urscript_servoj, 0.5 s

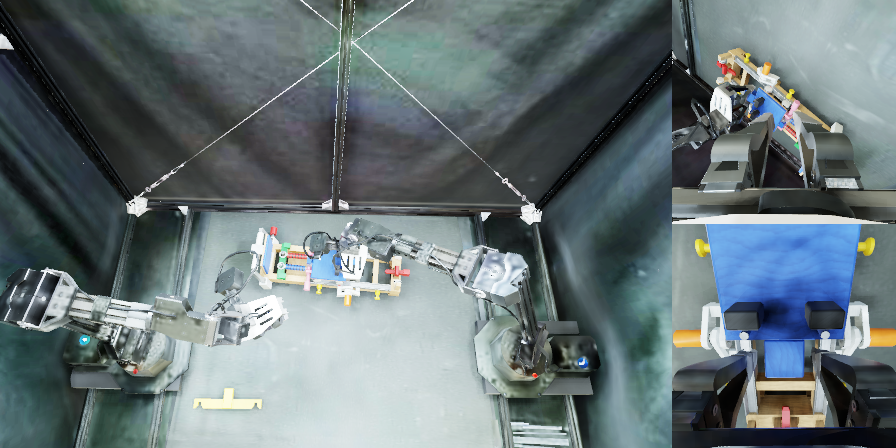R joints -29 28 -9 1 70 -23, 226 -52 74, 0 -1 -100, 100 -9 0, 48. L joints -8 -21 28 28 59 -131, 34 123 244, 34 -47 -82, -29 77 -56, 17. Camera -215 28 1236, 44 -2 -90, 1 -100 3
servoj([-0.5133, 0.4922, -0.1589, 0.0182, 1.2251, -0.4093]) # right
rq_move(56) # right
servoj([-0.1338, -0.3637, 0.4880, 0.4838, 1.0324, -2.2841]) # left
rq_move(183) # left

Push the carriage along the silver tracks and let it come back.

servoj([-0.5172, 0.4814, -0.1484, 0.0183, 1.2264, -0.4124]) # right
rq_move(55) # right
rq_move(182) # left
